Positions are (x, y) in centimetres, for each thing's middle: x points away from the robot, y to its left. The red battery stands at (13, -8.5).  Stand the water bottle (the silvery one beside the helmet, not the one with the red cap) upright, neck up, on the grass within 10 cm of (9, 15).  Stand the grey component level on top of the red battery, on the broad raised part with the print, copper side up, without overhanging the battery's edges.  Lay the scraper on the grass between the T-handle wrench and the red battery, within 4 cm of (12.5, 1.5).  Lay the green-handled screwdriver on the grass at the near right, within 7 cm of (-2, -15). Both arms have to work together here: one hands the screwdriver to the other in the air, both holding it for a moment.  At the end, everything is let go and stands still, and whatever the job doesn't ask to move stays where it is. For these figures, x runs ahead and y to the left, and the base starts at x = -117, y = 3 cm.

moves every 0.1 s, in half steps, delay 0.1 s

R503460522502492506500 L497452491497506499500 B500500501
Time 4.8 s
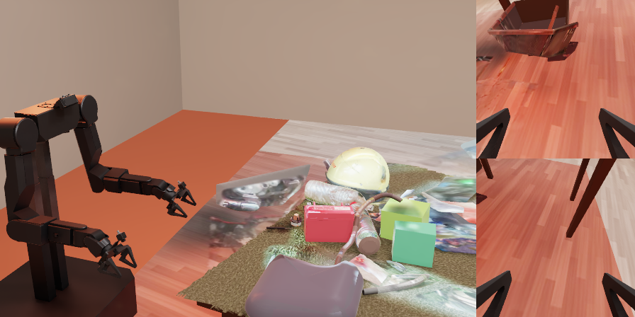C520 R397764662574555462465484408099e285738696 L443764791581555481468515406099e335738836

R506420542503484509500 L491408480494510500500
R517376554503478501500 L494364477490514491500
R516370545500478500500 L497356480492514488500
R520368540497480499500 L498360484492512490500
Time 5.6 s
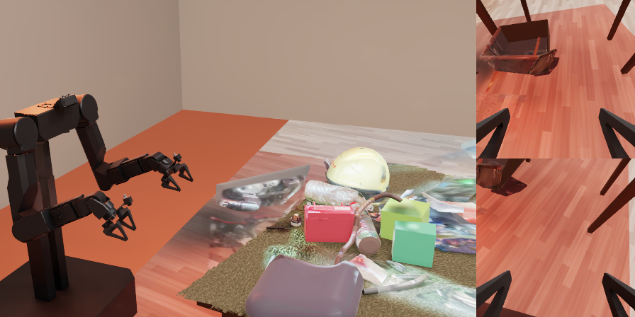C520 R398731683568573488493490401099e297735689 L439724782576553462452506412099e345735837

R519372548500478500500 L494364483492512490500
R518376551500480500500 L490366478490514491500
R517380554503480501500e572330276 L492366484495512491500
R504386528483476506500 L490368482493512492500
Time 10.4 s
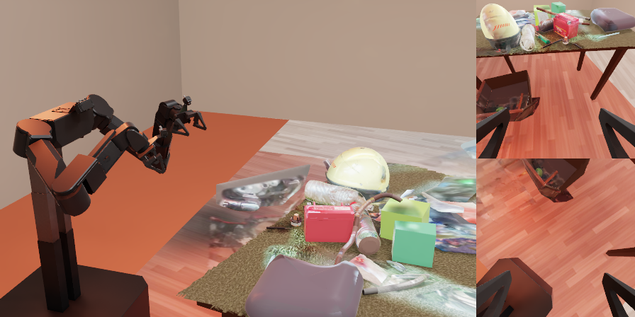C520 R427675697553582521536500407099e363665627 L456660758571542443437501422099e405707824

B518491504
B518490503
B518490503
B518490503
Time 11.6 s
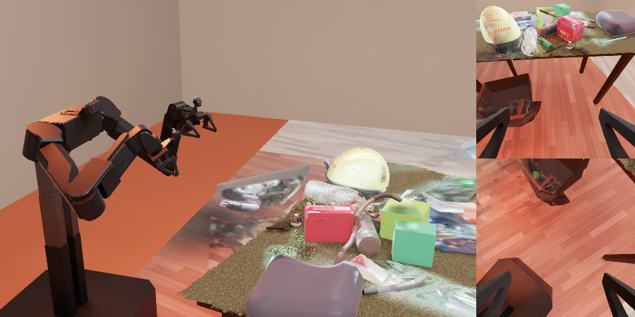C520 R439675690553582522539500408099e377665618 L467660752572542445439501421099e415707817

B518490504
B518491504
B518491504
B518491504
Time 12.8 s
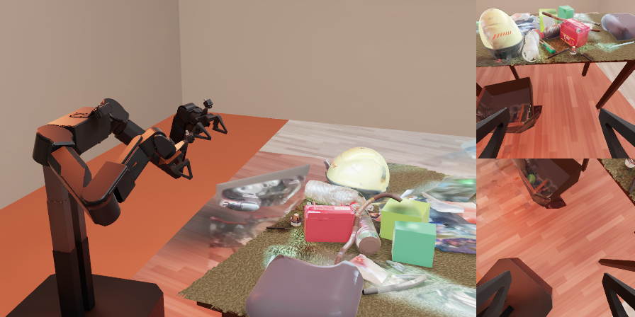C520 R452675683552582523541500409099e391665610 L478660745573542446441501419099e425707809

B518491504
B518490503
B518490504
B518490504
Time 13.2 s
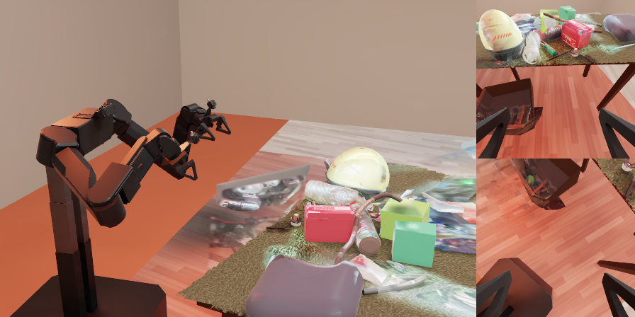C520 R456675680552582524541500409099e396665607 L482660743574542447441501419099e428707807

B518490504
B518491503
B518491503
B519491504
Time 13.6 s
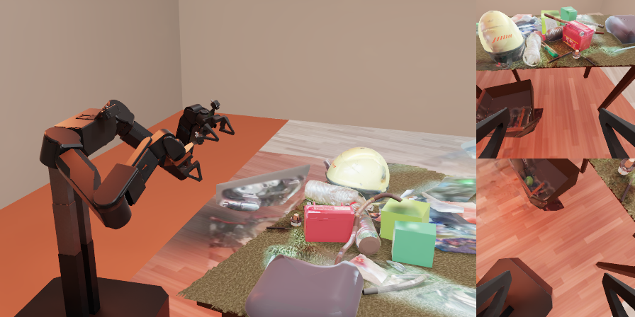C520 R460675678552582524542500409099e401665605 L486660741574542447442501419099e431707804

B519490504
B519490504
B518490504
B518490504
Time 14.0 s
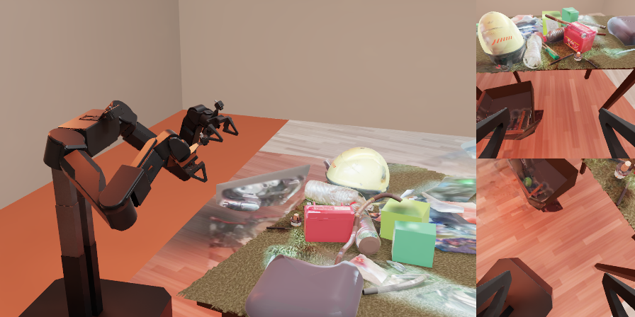C520 R465675676552582525543500410099e406665602 L490660739575542448443501418099e434707802

B518491504
B518491503
B518491503
B518490504
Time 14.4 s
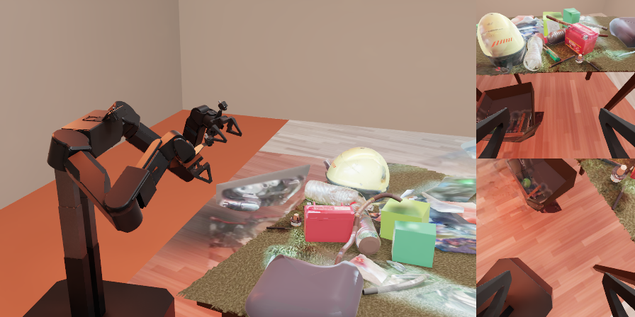C520 R469675674551582525543500410099e411665599 L494660737575542449443501418099e438707800

B518490504
B518490504
B518490504
B518491504
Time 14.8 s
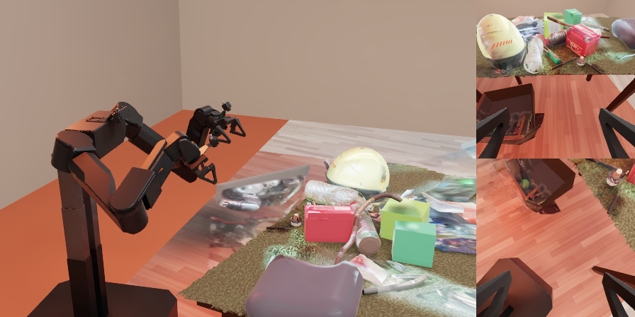C520 R473675672551582525544500410099e415665597 L497660735575542449444501417099e441707797

B518491503
B519491503
B519491504
B518490504
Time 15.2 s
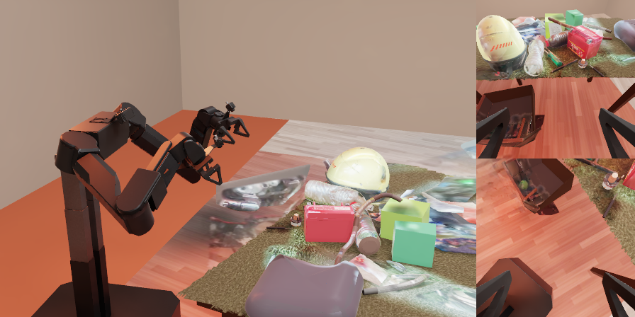C520 R478675670551582526545500411099e420665594 L501660733576542450445501417099e444707795

B518490504
B518490504
B518490504
B518491504
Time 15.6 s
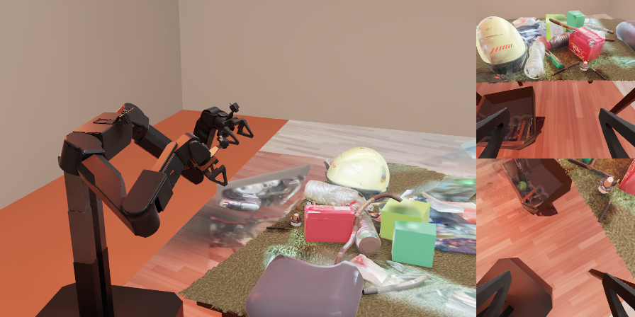C520 R482675668551582526546500411099e425665592 L505660732576542450445501416099e448707793

B518491503
B518491504
B518490504
B518490504
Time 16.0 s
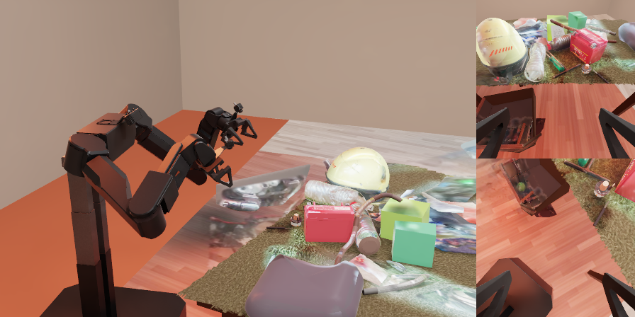C520 R487675666551582527546500411099e430665589 L509660730577542451446501416099e451707790

B518490504
B518490503
B518491503
B518491504
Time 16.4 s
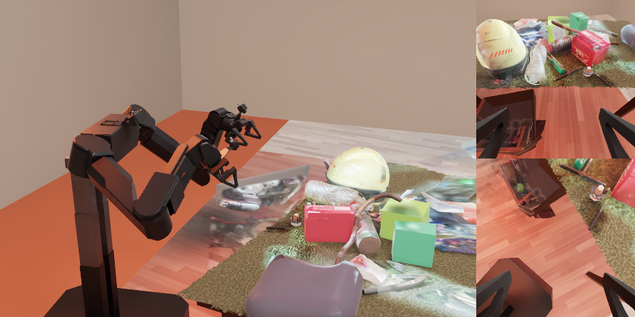C520 R491675664550582527547500412099e435665587 L513660728577542452446501416099e455707788

B518491504
B518491504
B519490504
B519490503
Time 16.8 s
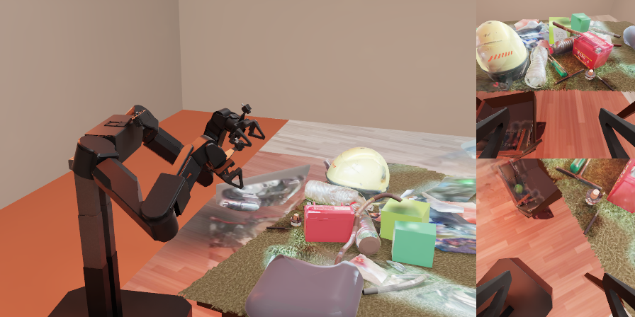C520 R495675662550582527548500412099e440665585 L517660726577542452447501415099e458707786

B519490503
B518490504
B518490504
B518491504
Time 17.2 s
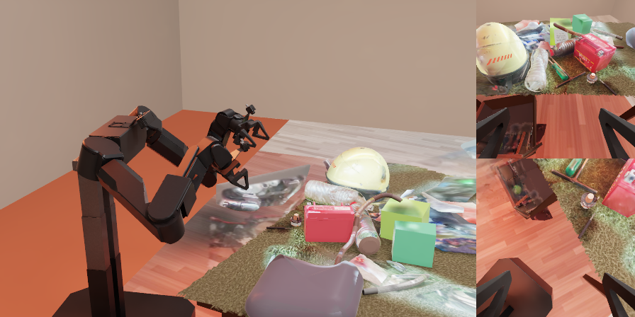C520 R500675660550582528548500412099e445665582 L521660724578542453448501415099e462707784

B518491504
B518491504
B518490504
B518490503
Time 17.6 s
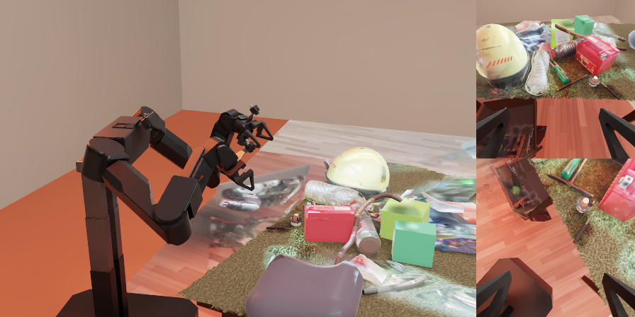C520 R504675658550582528549500413099e450665580 L525660723578542453448501414099e465707781

B518490503
B518490503
B518491504
B518491504
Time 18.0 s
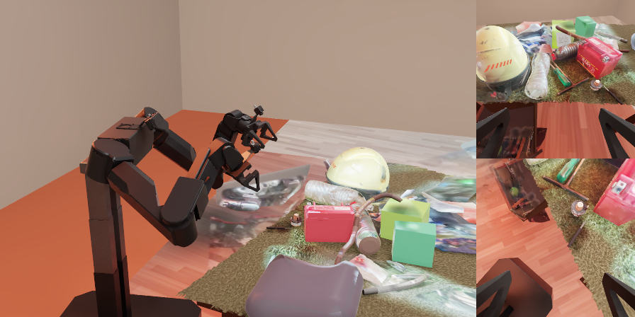C520 R509675656550582529550500413099e455665578 L529660721578542454449501414099e469707779

B518491504
B518491504
B518490504
B518490504
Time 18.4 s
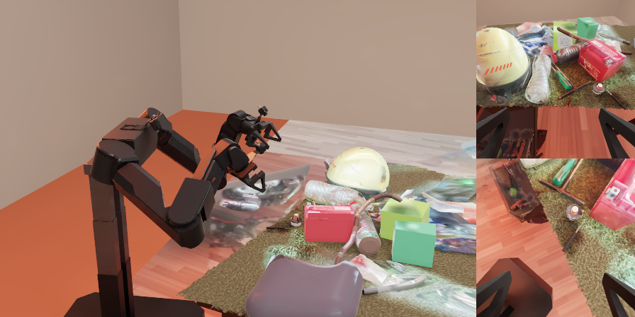C520 R513675654549582529550500414099e460665576 L533660719579542455450501414099e472707777

B518490504
B518490504
B518490503
B518491503
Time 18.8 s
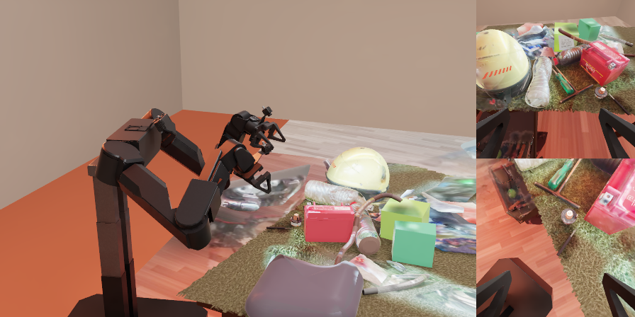C520 R517675653549582529551500414099e465665574 L536660718579542455450501413099e475707775

B514493503
B510495502
B505497501
hold
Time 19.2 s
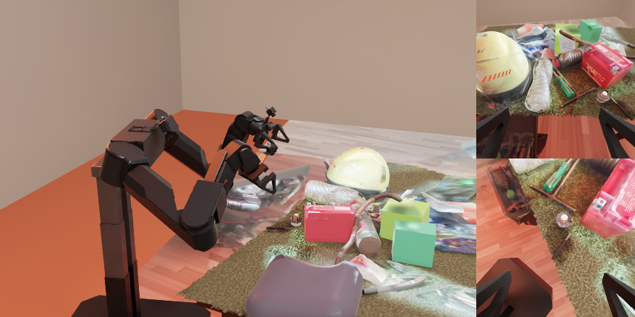C520 R521675651549582530551500414099e469665572 L539660717579542456451501413099e478707774

hold
hold
R517516508499514506494
R534532516497528510494
R543540535498528512489e553468554
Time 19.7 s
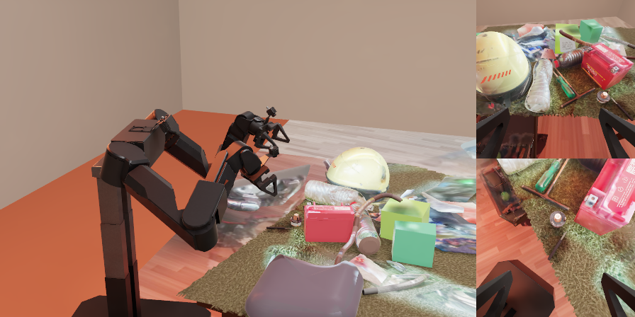C520 R524680650548584523540502408093e471664574 L539660716579542456451501413099e478707774

R543532541497526510493
R548524530495530509489
R548532530495530511493e550462564
R547532534495528511489e549458568
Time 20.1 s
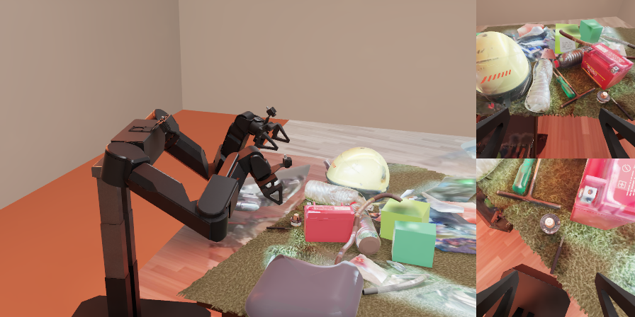C520 R532689655544589511518504402079e480661585 L539660717579542456451501413099e478707774

R548526530495530511493
R544526531497528510489
R540524529497524508493
R533514522497520506500e527466553
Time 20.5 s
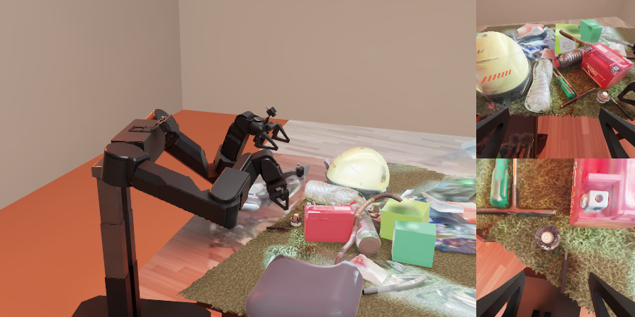C520 R539696659538592501497503400065e487657595 L539660717579542456451501413099e478707774

R522502515498510502500e516458534
R524488511496506497493
R518496516498508502493
R515504520498508502500
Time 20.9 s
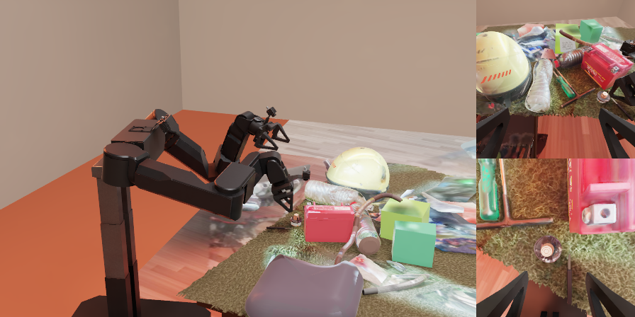C520 R543698659536593497488501401058e490653601 L539660717579542456451501413099e478707774

R513502521498508502500
R512500517498506502500e512468531
R514500518498506502500e512464531
R520486516496506497500
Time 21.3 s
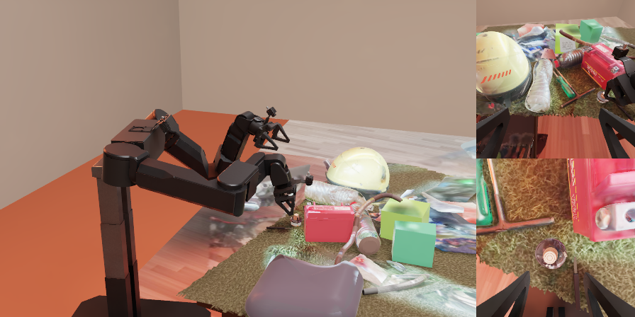C520 R544702661532595494482500402058e492652605 L539660717579542456451501413099e478707774

R514488516
R504496516
R501494512e503484512
R501494512e503482512
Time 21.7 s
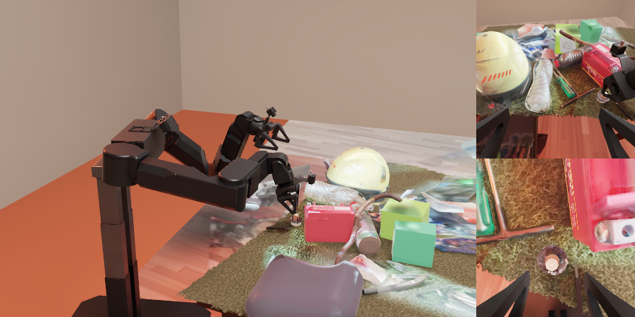C520 R546702662531595494480500402058e492650607 L539660717579542456451501413099e478707774

R503486510
R505482511
R503490512
R501496508
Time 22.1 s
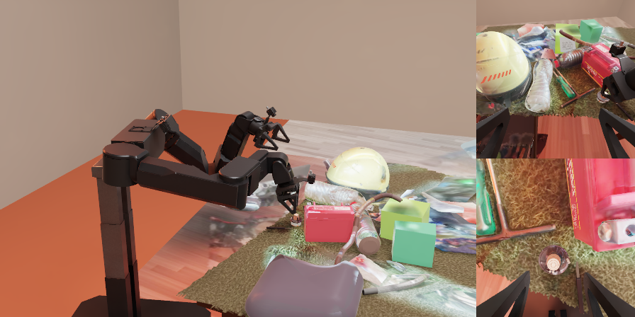C520 R546701663533594493480500402058e492649608 L539660717579542456451501413099e478707774

hold
hold
hold
hold
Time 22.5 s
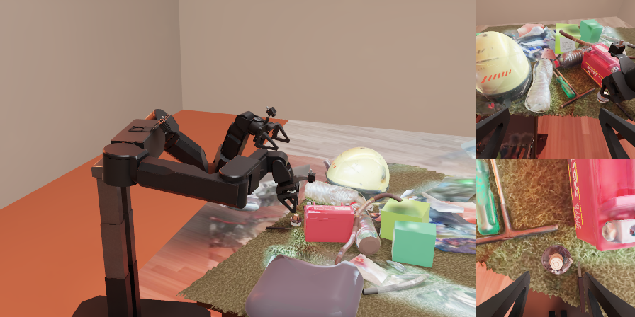C520 R546700663533594493481500402058e493648608 L539660717579542456451501413099e478707774

hold
hold
R504526501500500500505
R510552499500500502505
R508576499502502504508
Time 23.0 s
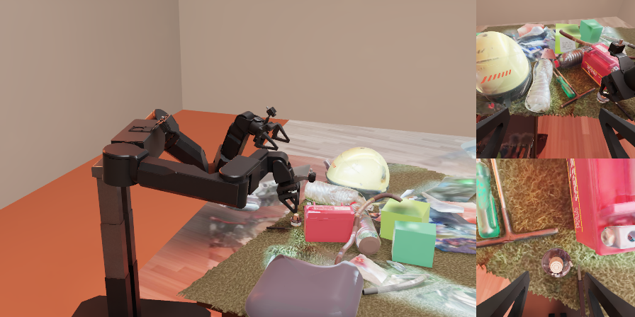C520 R548702663535593493481500402062e493651609 L539660717579542456451501413099e478707774

R502594498503502506506
R498570500
R496542502
R499518504
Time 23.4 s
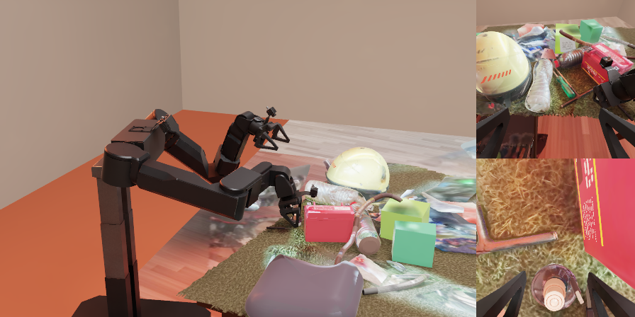C520 R549714662533594493480500402066e493658609 L539660717579542456451501413099e478707774

R497514504
R494514503500500502461
R494514503500500502461
R495514505502500502475
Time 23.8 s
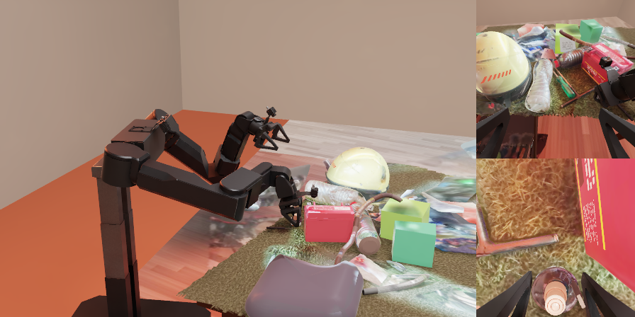C520 R549714662533594493480500402043e493659609 L539660717579542456451501413099e478707774

R494514503502500502485
R494514501500500504485
R494514501500500504485
R492468501
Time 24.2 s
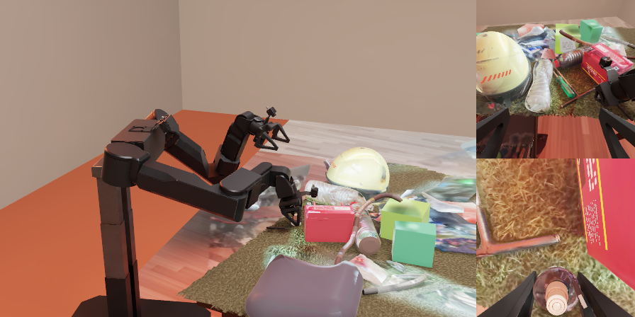C520 R550714662534594494480501402043e493658610 L539660717579542456451501413099e478707774

R490422501
R500382500498494498490
R514350500499492490490
R513358494499494490490
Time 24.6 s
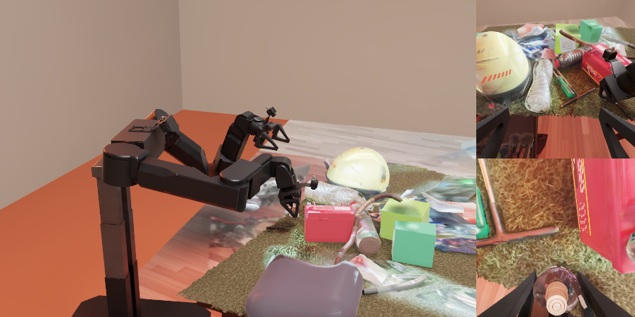C520 R549698663530595494481500402043e493647610 L539660717579542456451501413099e478707774

R509376489499494494490
R524416465500494496490e479416480
R545444438e478436470
R545466426495506495490
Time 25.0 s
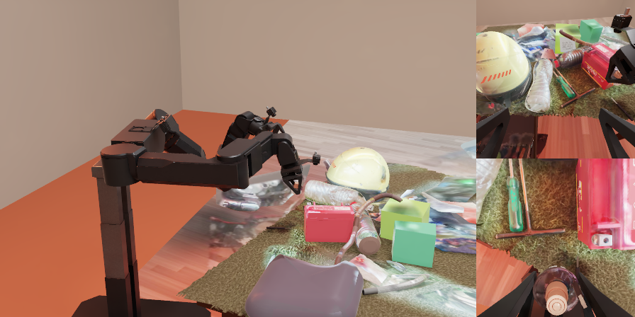C520 R551683663531595497490501400043e491633608 L539660717579542456451501413099e478707774

R547480424498506496490
R548486430
R549486425502504498490
R536488435502506498490
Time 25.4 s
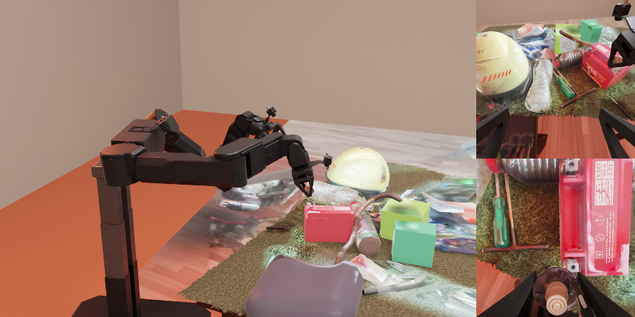C520 R560682652532595497492500400043e489631605 L539660717579542456451501413099e478707774

R529494444500508498490e490482487
R525498457e493480493
R524492453
R525478461500504496490
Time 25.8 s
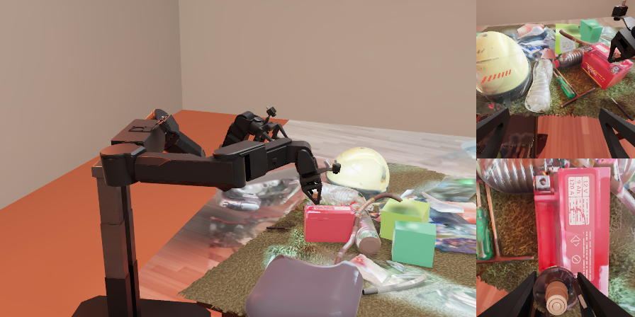C520 R564686646531595496490499400043e489631604 L539660717579542456451501413099e478707774

R522478463
R518482466501504496490
R514484468
R512488468
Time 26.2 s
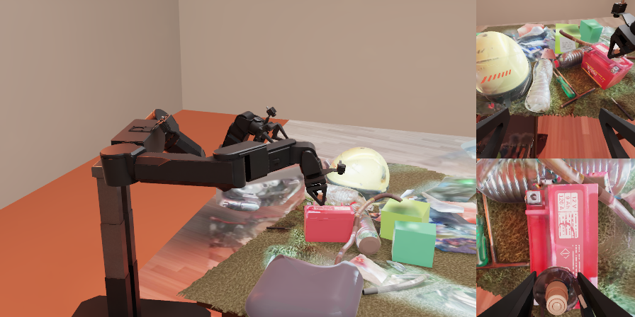C520 R567685643531595497491500400043e489631604 L539660717579542456451501413099e478707774

R512490466
R512490468e493484495
R509488473e493482495
R507484473496504497490
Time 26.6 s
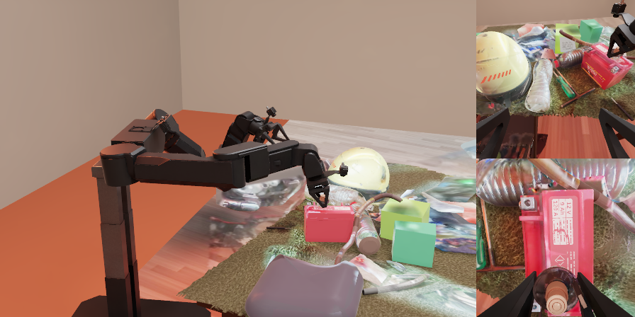C520 R568687641530595498491501400043e489631604 L539660717579542456451501413099e478707774

R505478479
R506476481
R506476483
R506476483
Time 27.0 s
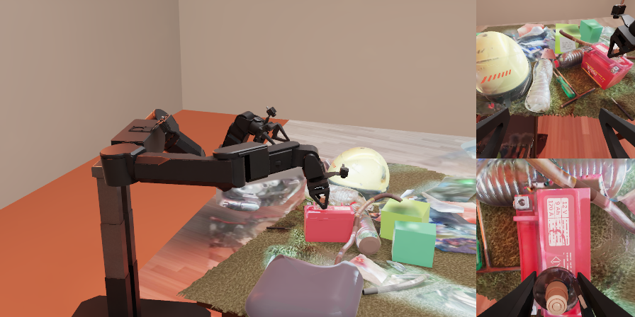C520 R568686641531595497490500400043e489630604 L539660717579542456451501413099e478707774

R504480485
R502490488
R500498496
hold
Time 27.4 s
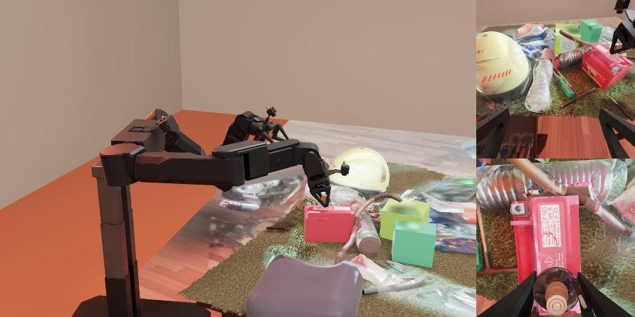C520 R569684638532595496489500401043e488629603 L539660717579542456451501413099e478707774

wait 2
R500504500
R500510502
R498516500
R496522500
R496526500
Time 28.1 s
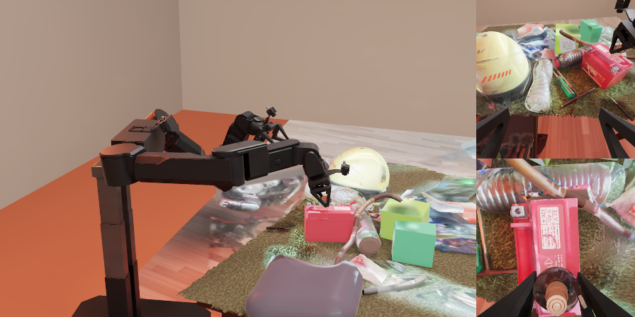C520 R570684638534594496489500401043e488629603 L539660717579542456451501413099e478707774

R496528500
R496532500
R494534503
R494528503
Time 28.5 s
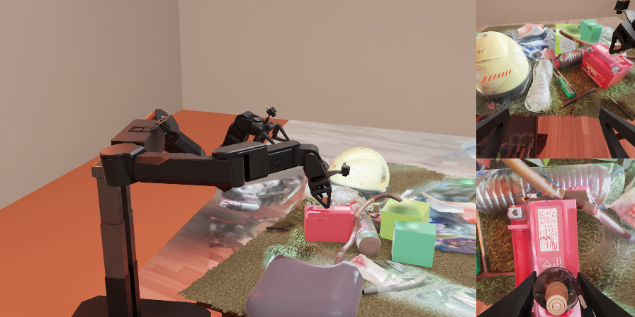C520 R570686638534594496489500401043e488630603 L539660717579542456451501413099e478707774

R494522503
R494520503502500504519
R494520503502500504519
R496516500500500504516
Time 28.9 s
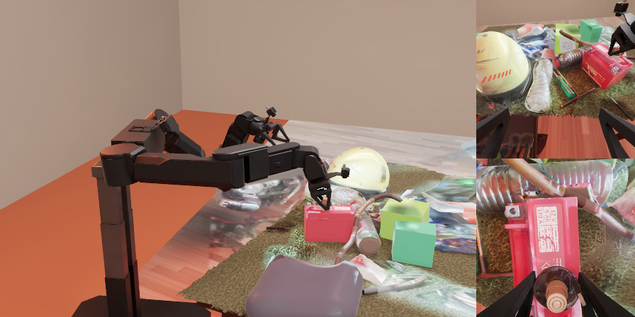C520 R569688638534594496489500401058e488631603 L539660717579542456451501413099e478707774

R498508502
hold
R499502504
R499502504
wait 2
R487464506
R475424507
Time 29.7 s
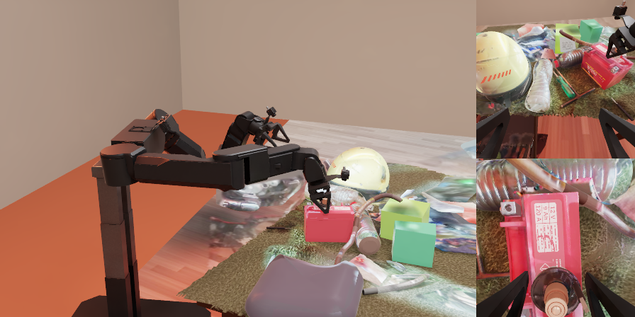C520 R568689638531595496488500401061e488630602 L539660717579542456451501413099e478707774

R458436517499496494500
R448462523501498488500
R450500522501494496500
R449524530500490500500
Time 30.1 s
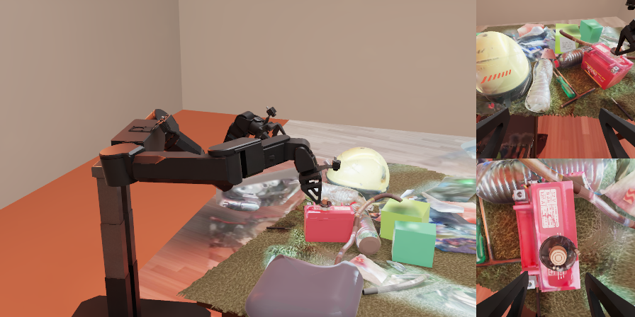C520 R560681641535594495488499401061e486628598 L539660717579542456451501413099e478707774

R445532531
R439538532502494500500
R438538534502492498500
R437534532502494498500
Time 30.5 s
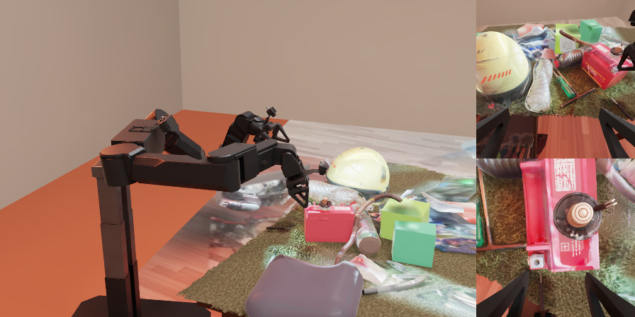C520 R551688645537593495488499401061e485632595 L539660717579542456451501413099e478707774

R439532532502494498500
R441538531502494498495
R443540529502494498495
R449540525500494498500
